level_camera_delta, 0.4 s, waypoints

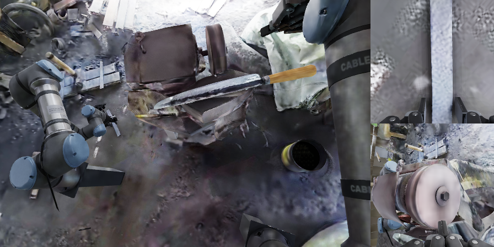R 133 442 351, -75 66 9, 67 74 10, 0. L -742 1357 401, 1 100 2, 88 -2 47, 39. Camera 1335, -14 95 27, 99 15 0

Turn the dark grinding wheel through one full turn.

R500500500500500500501 L499497501500500500461
